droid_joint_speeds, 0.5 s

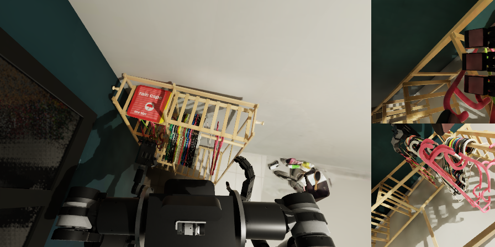R joints 68 -87 -95 -52 11 -92 51, 201 -252 141, 32 67 67, 95 -20 -26, 111, tips -35 86 166, 50 204 222, 47 231 198, 45 250 166. L joints 103 113 -84 -72 26 -33 34, 405 316 18, 47 -57 -68, -85 -50 -16, 51, tips -23 -98 159, -26 -149 164, -34 -171 140, -33 -189 112. Camera 74 8 1368, 37 2 -93, 3 -100 -1

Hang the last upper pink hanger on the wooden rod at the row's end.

[0.00, 0.00, 0.00, 0.00, 0.00, 0.00, 0.00, 0.05, 0.000, 0.000, 0.000, 0.000, 0.000, 0.000, 0.000, 0.000, 0.000, 0.000, 0.000, 0.000, 0.01, -0.05, 0.08, -0.04, -0.15, 0.06, 0.10, 0.70, 0.000, 0.000, 0.000, -0.001, 0.003, -0.003, -0.011, 0.034, -0.026, -0.010, 0.034, -0.024]
